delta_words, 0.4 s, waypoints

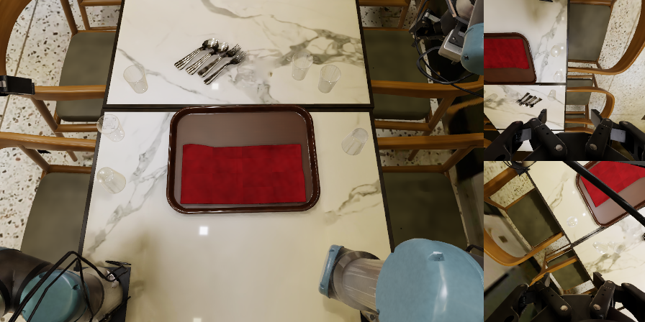R 432 631 495, 12 97 21, -86 -1 50, 88. L -444 562 355, 1 88 47, -100 1 0, 87. Camera 978, 0 94 35, 100 0 0

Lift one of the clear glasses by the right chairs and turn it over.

R left 83 down 89 away 103 tipnear 1 cw 19 tipright 7
